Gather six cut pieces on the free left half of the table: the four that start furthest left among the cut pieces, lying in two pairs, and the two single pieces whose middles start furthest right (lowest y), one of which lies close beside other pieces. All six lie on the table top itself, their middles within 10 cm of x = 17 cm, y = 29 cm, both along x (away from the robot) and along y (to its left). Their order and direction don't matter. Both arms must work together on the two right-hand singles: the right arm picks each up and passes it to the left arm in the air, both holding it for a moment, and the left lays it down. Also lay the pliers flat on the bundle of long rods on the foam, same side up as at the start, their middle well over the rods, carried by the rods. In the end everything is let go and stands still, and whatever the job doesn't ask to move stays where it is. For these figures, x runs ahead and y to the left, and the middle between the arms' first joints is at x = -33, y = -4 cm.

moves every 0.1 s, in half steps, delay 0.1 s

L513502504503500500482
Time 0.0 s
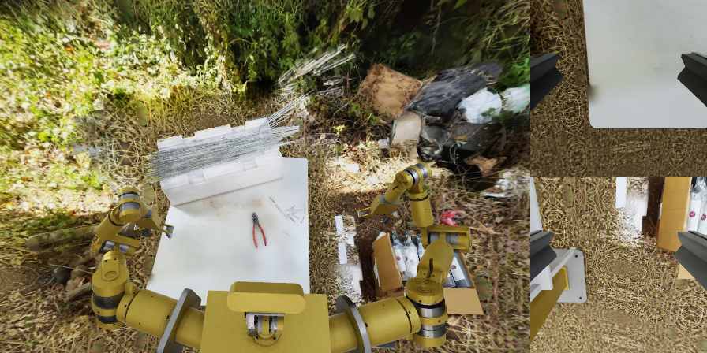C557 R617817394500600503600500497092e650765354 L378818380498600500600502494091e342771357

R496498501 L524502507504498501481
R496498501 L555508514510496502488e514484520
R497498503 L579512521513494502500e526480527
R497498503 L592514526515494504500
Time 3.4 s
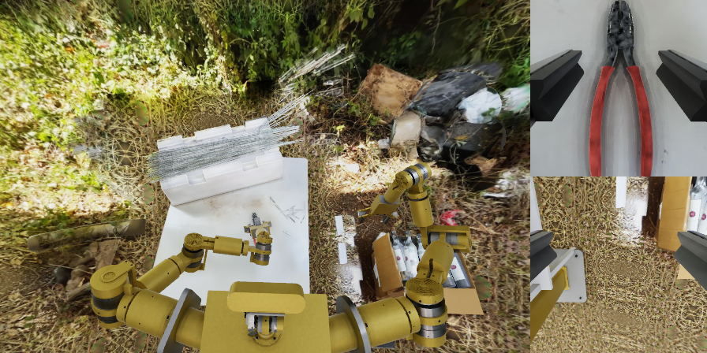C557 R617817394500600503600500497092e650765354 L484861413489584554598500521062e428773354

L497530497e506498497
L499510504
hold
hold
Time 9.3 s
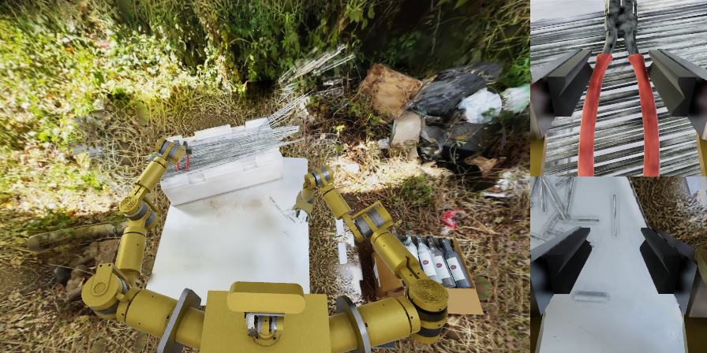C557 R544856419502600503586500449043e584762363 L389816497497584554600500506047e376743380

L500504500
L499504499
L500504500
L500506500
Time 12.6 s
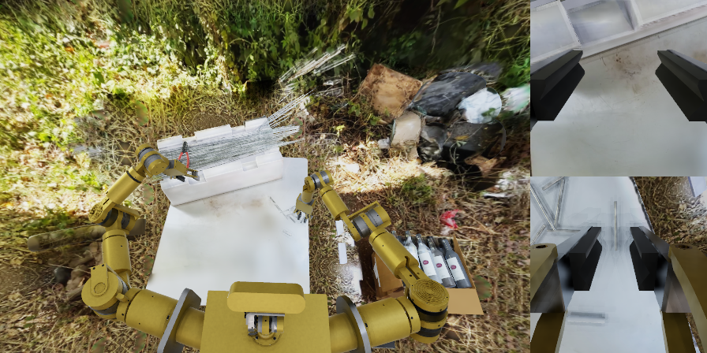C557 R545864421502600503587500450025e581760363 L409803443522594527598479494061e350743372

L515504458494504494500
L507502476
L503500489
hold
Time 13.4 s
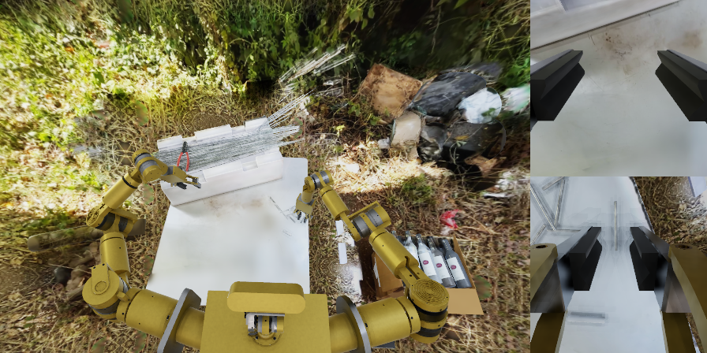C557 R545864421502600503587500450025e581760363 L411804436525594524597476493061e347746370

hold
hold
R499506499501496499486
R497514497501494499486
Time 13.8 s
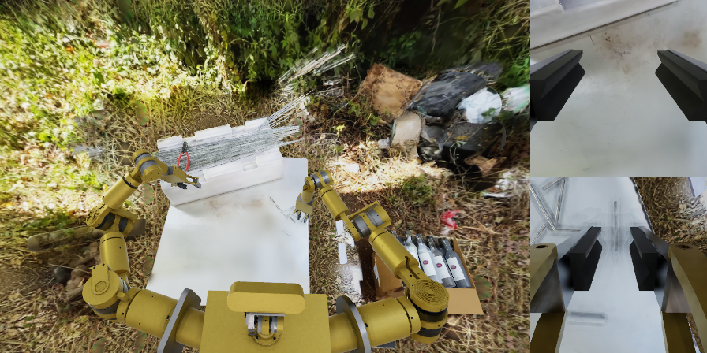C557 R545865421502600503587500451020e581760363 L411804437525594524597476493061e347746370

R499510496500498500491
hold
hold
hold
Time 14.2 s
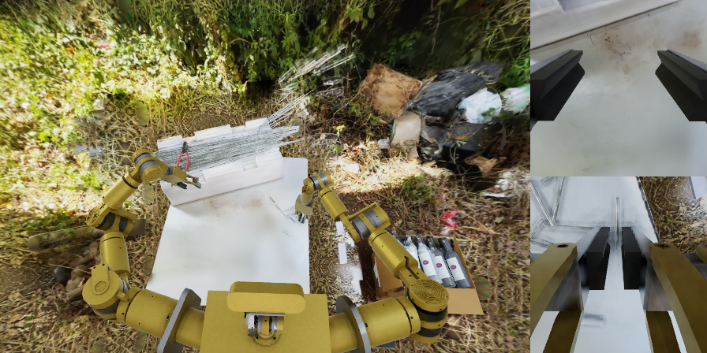C557 R544866420502600504588500453010e580761362 L411804437525594524597476493061e348746370

hold
R501502501
hold
R500502500
hold
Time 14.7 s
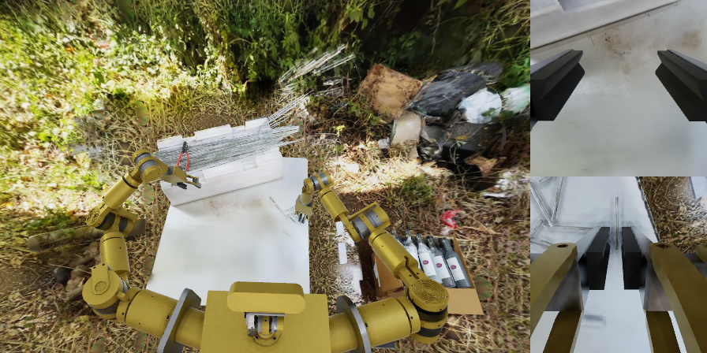C557 R544866420502600504588500452010e580761362 L411804437525594524597476493061e348746370

R500502500
R500504500
hold
R500502500
R499504501
hold
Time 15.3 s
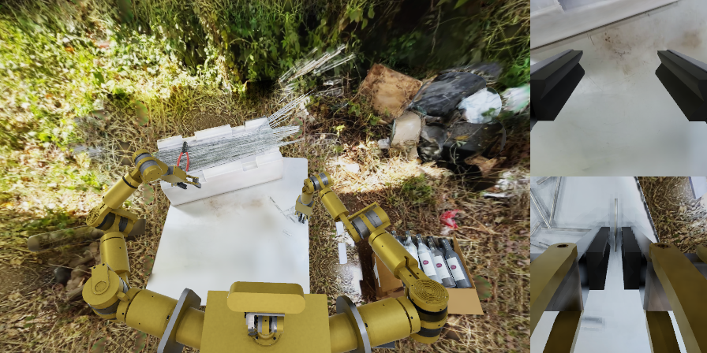C557 R545867420502600504588500452010e580761362 L411804437525594524597476493061e348746370

hold
R500502500
R500504500
R500504500
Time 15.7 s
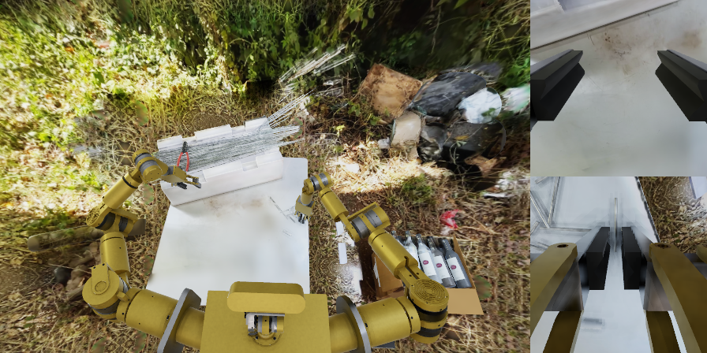C557 R545867420502600504588500452010e580760362 L411804437525594524597476493061e348746370

R500500500
hold
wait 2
R500502500
hold
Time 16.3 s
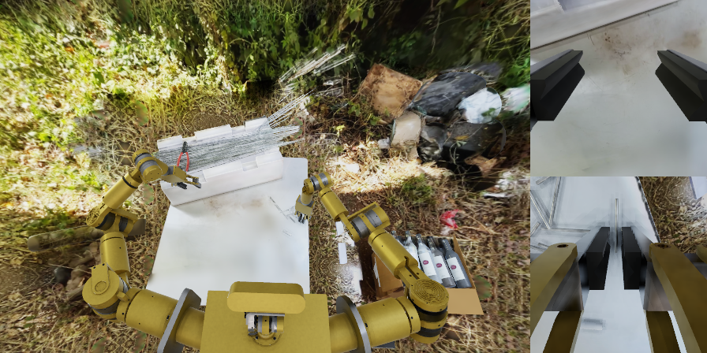C557 R545867420502600504588500452010e580760362 L411804437525594524597476493061e348746370

hold
hold
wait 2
R500500500500500500495
R500500500500500500495
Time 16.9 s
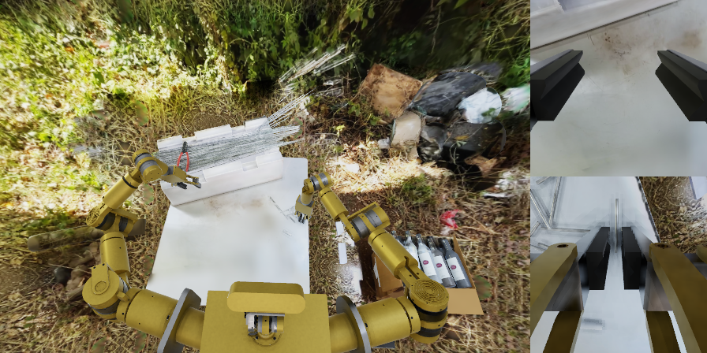C557 R544867421502600504588500452007e580760362 L411804437525594524597476493061e348746370

R500500500500500500495
hold
hold
hold
R500500500500500500508
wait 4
R496488501 L513504496499502493473
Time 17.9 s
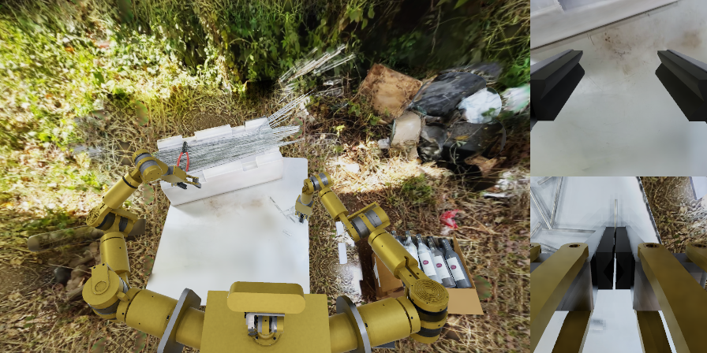C557 R544867421502600504588500452001e580760362 L411804437525594524597476493061e347747370

R490476501 L524508490497502486473
R473450501501498504500 L550516477496502473483
R460428499501494507500 L576524466496504459500
R449428485503486517500 L593534455492506449500
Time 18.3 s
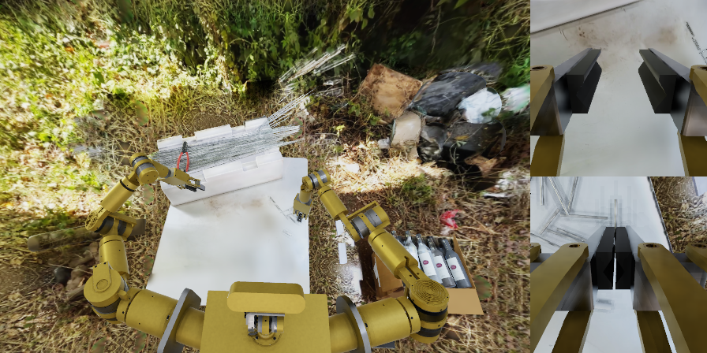C557 R540860419500600503589501454002e581760362 L422805433541589522591460491033e344751367

R437430469504480527500 L603540448490506443500
R441440462507478530500 L604544444487506440500
R441440459507478530500 L604548444485508442500
R441440459508478531500 L606548445484508443500
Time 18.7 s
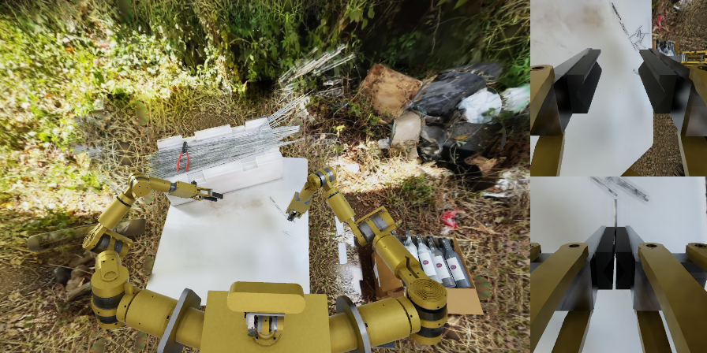C557 R524842411476597505592524470002e590770361 L448811422580559512560421488033e341771354

R438438459508478531500 L613544441483510442500
R441442459509478530500 L616542441481510440500
R437440461512480530500 L618538444481512440500e629592484
R450450465510484524500 L615530452484512449500
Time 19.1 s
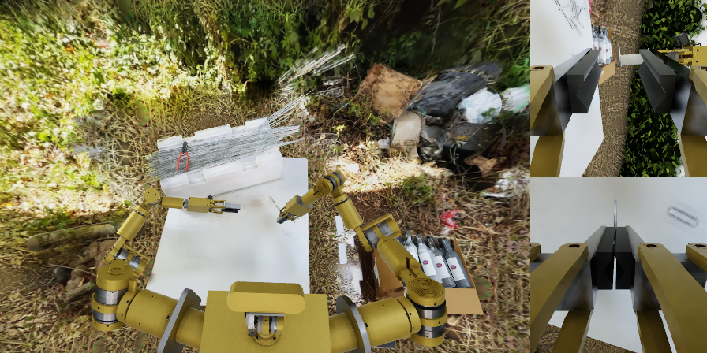C557 R511830403455589505588545486002e595776358 L468818413597525502525403492033e353787348

R459460472508486520500 L619516462485510456500
R472474483507492513500 L599504479490504476500
R486486488504496507500 L585492493493500493500
R492492494 L552496494
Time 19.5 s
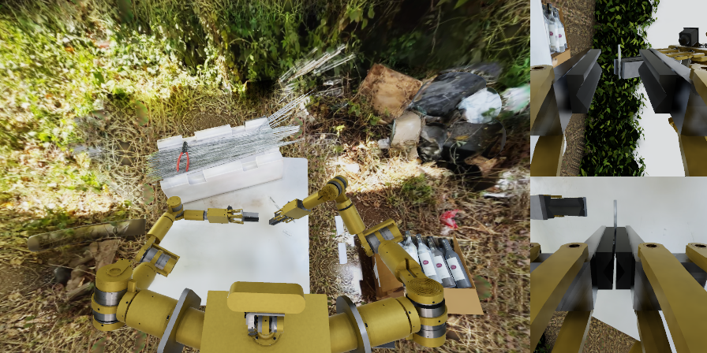C557 R503822398444582506582557496002e597781355 L489822406600500496500400500033e377794351

L531498495
L514500497
L504498499
hold
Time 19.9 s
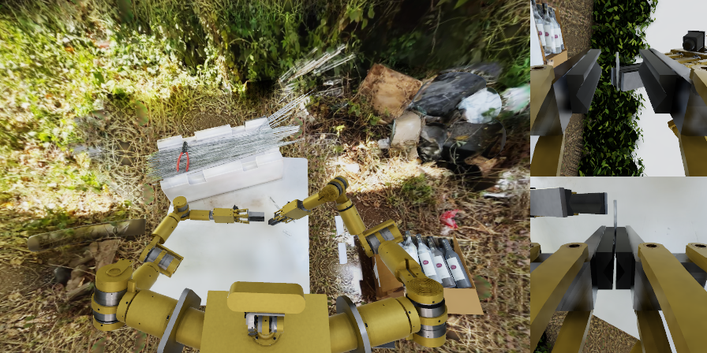C557 R503822398443582506582557496002e597781355 L495821405600500496500400500033e381794352

hold
hold
L508502500500500500483
L518502499500500500483
L530502496500502500490
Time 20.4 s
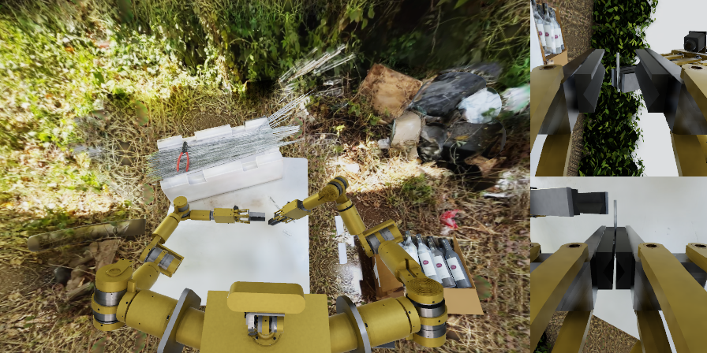C557 R503822398443582506582557496002e597781355 L496821405600500496500400500021e382794352

L540502495
L533498499
L520498497
L510498499
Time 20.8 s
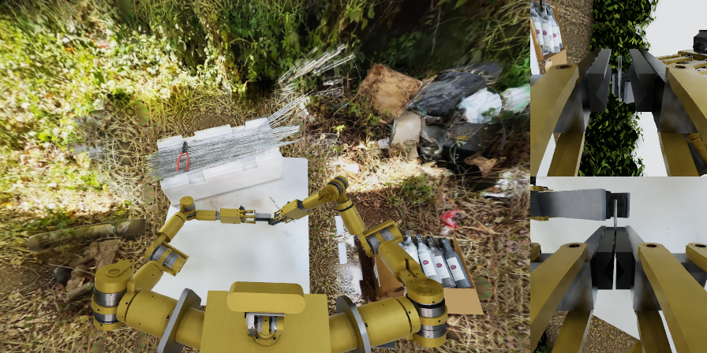C557 R503822398443582506582557496002e597781355 L503822405600500495500400500015e386793353

hold
hold
hold
L500500500500500500485
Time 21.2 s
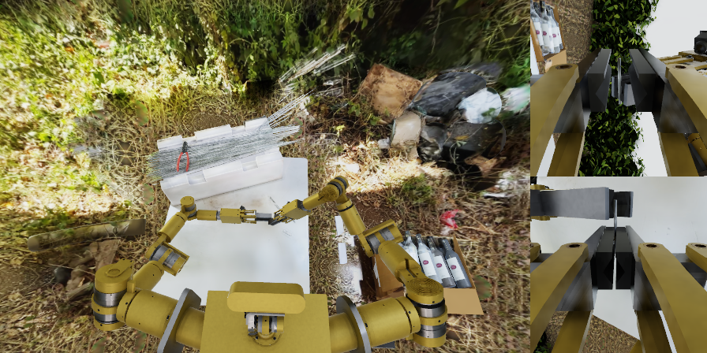C557 R503822398443582506582557496002e597781355 L503822405600500495500400500015e387793353

L500500500501500499485
L500500500500500500495
hold
hold
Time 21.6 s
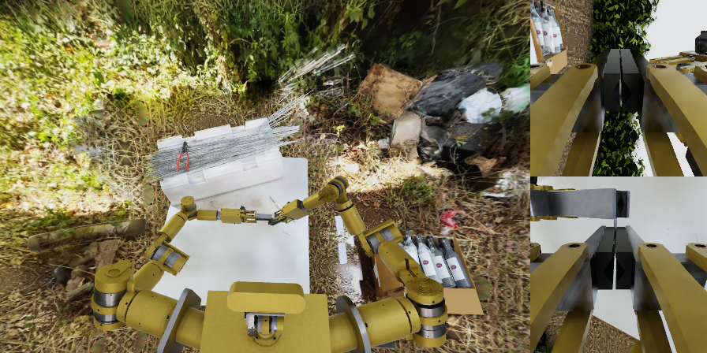C557 R503822398443582506582557496002e598781355 L503822405600500495500400500001e387793353

hold
hold
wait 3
R500500500500500500524
R501500499500500500524
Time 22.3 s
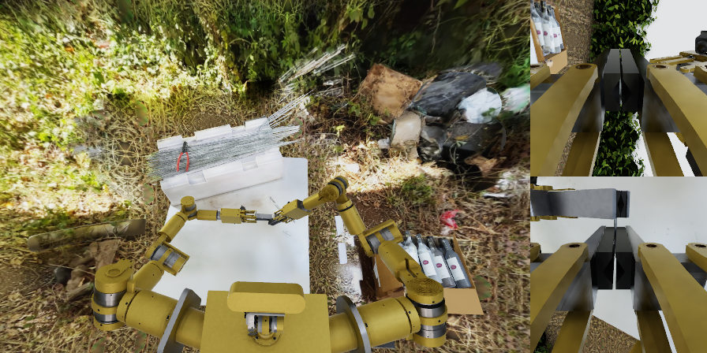C557 R503822398443582506582557496006e598781355 L503822405600500495500400500001e387793353

R500500500500500500516
hold
hold
hold
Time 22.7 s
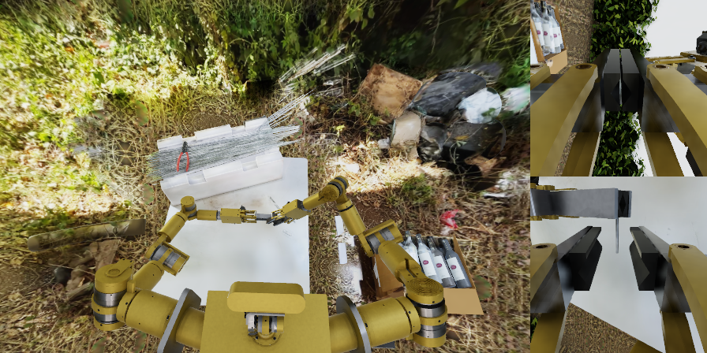C557 R503821398443582506582557497025e598781355 L503822405600500495500400500001e386793353

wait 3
R511492500 L487500501
R521484499 L476500501
R547480508506494497500 L445504503501498501500
R566476517510488496500 L418504507501498504500
R569514548523470489500 L395522518501500527500
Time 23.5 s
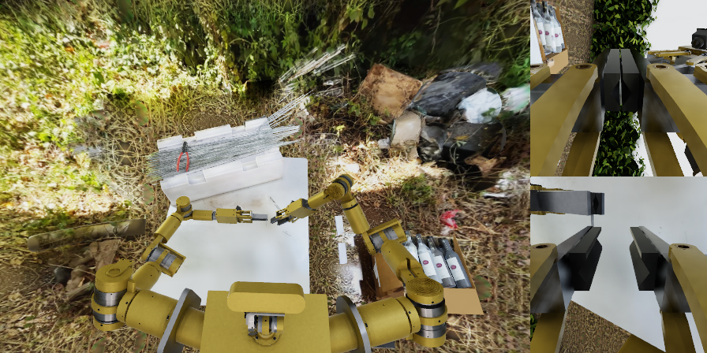C557 R511817398443582506582556503025e603779357 L493822405600501495501400500001e378792352

R565556573534452481500 L384534529502500545500
R564570577534450478500 L376540536508500557500
R560568576533450479500 L378544540507500565500
R560570573531448481500 L380538543509500567500
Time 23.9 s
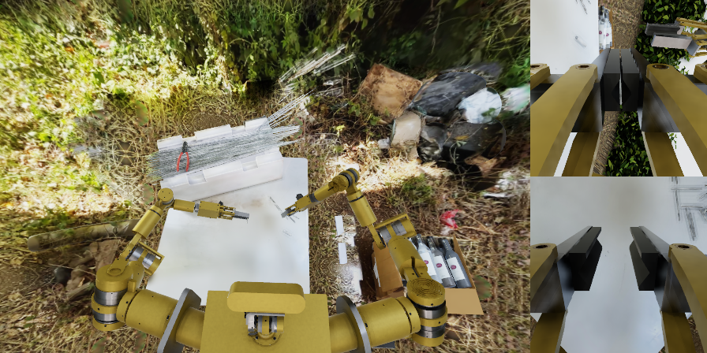C557 R522829412452587508580540545025e608774360 L472830410594535495535406500001e361787353

R560570573530446479500 L380536546507502565500
R560568573527448479500 L380534546507502565500
R555566574526446478500 L386528549507500565500
R547568563520454481500 L389528546506502564500
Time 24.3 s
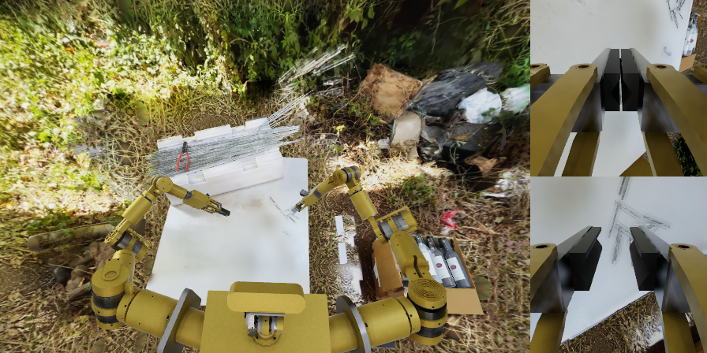C557 R537847431464593511550510586025e607768364 L443841420559580497580441497001e356770364

R536566552516462485500 L389528546506502564500e553450546
R518564527509478492500 L393528545506502564500e569460542
R501558504 L400530541505502562500
R499542499 L426552533503500547500
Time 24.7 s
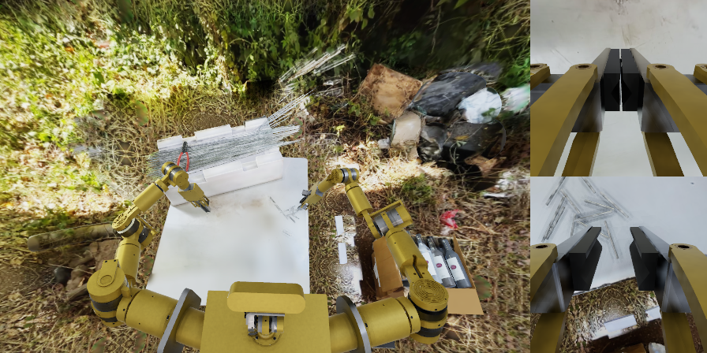C557 R542860439469594512534499594025e601763366 L416849430514599500599486495001e367762372

R499526496 L454574522502500531500
R497512497 L477576505498502516500
L499566496
L500544494
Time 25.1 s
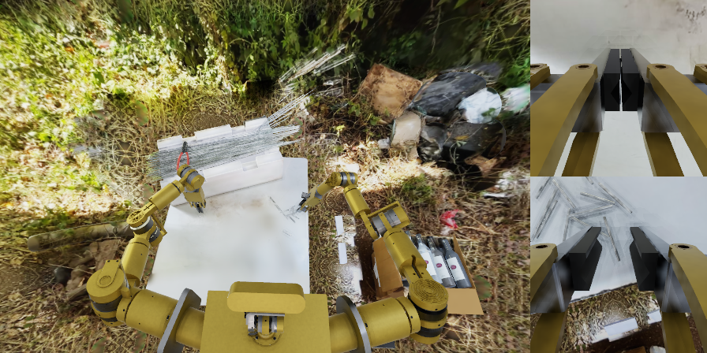C557 R542864438469594512535500594025e600764366 L410861433500600501600500495001e377762374

L500528494
L500512500
hold
hold
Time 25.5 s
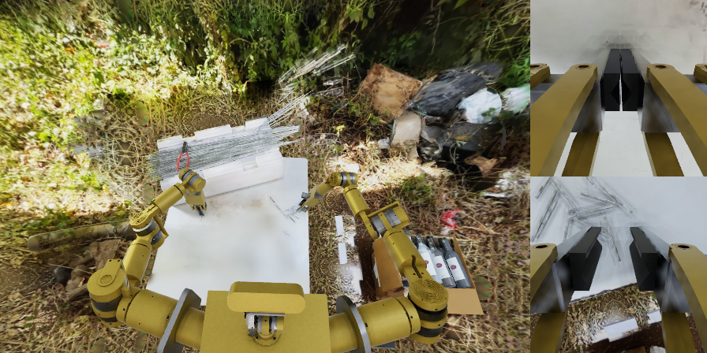C557 R542864438468594512535500594025e600764365 L410867432500600500600500495001e379764373

hold
R497506500500502500475 L501502499500500500526
R496512499501506501475 L501500499500500500526
R497508497500504503487 L500484500500500500519
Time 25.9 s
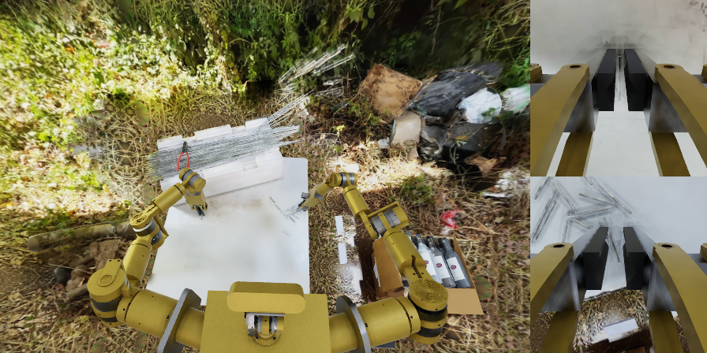C557 R541864438468594512536500593007e599764365 L410867432500600500600500495015e378764373

R503506497 L499468501
L500444503
L500428503
L501444504
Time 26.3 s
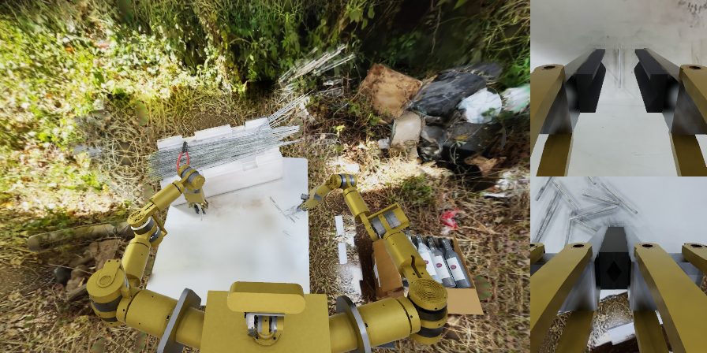C557 R541866437468594512537501593000e600766365 L411856432500600499600500494025e377761374

L501466504
L500484503
L500494503
hold
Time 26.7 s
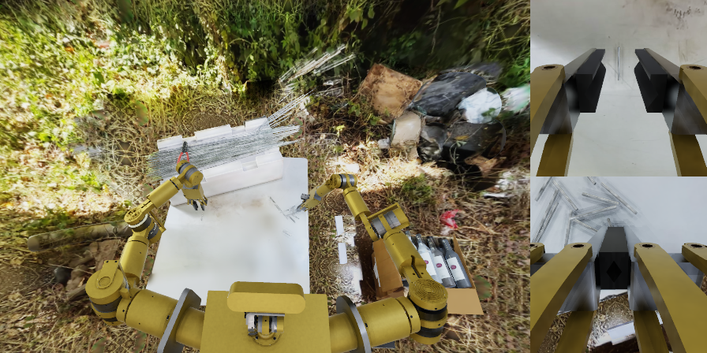C557 R541865437468594512537501593000e600766365 L411852432500600500600500494025e375759375

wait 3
R500502500
hold
R500502500
hold
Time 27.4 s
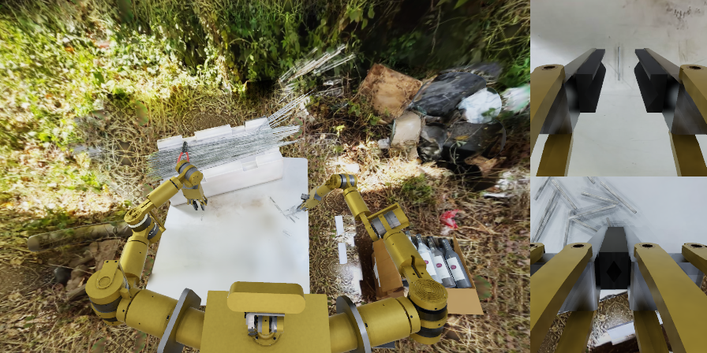C557 R541866437468594512537501593000e600766365 L411852432500600500600500494025e375759375

R499504499
hold
R500502500
R500504500
hold
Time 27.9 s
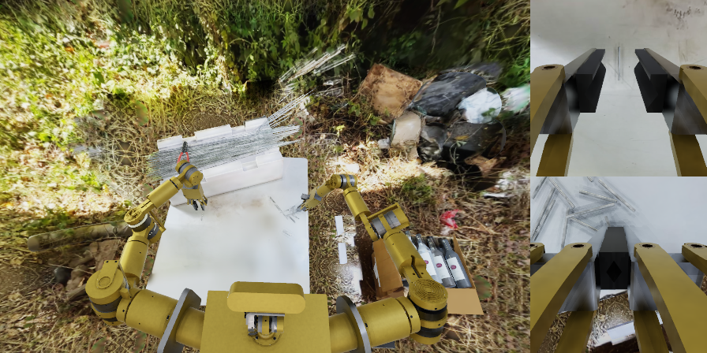C557 R542866438468594512537500593000e600766365 L411852432500600500600500494025e375759375

R500500500
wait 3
R500502500
hold
hold
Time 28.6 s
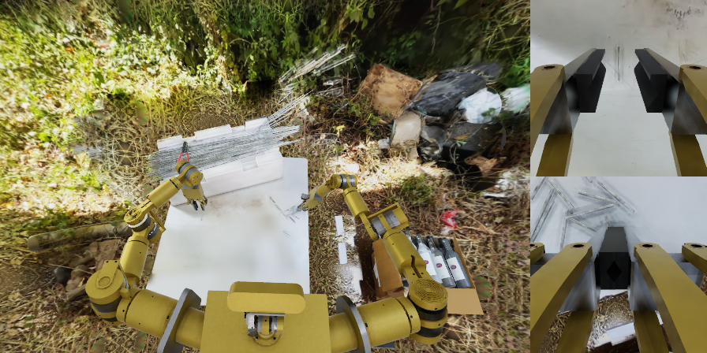C557 R542866438468594512537500593000e600766365 L411852432500600500600500494025e375759375

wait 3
R504502499
R510506499
R524506499
R535502499
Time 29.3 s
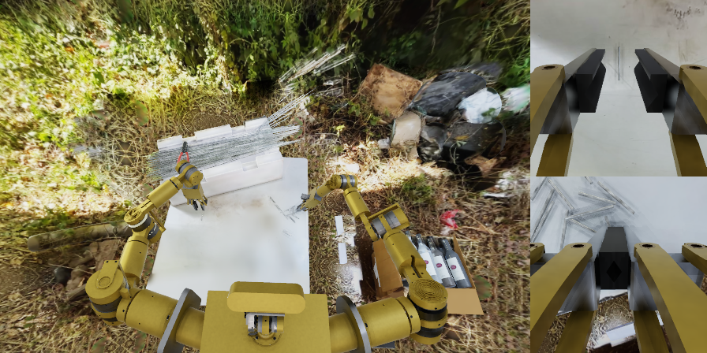C557 R543866438467593513536500593000e602767364 L411852432500600500600500494025e375759375

R538504499
R535504499
R527504499
R518502499
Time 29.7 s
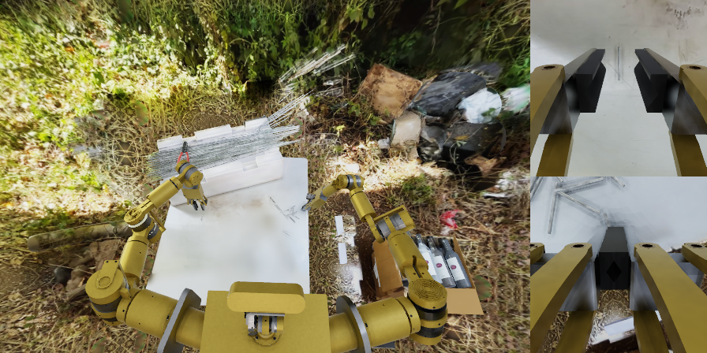C557 R548866438467593513537500593000e606768364 L411852432500600500600500494025e375759375

R510502499
R504502499
hold
hold
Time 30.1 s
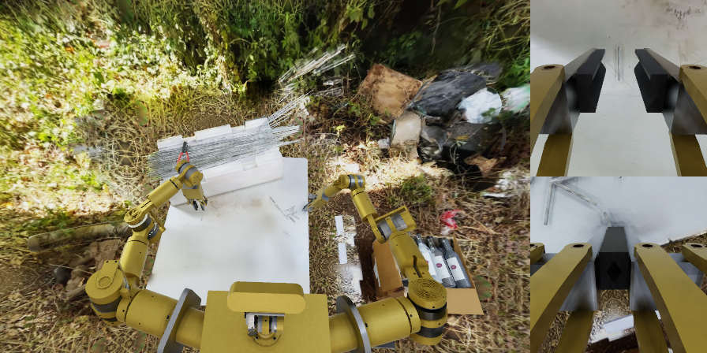C557 R550866438467594513536500593000e608769363 L411852432500600500600500494025e375759375

R501504496
R502504490
R500504477
R499504467
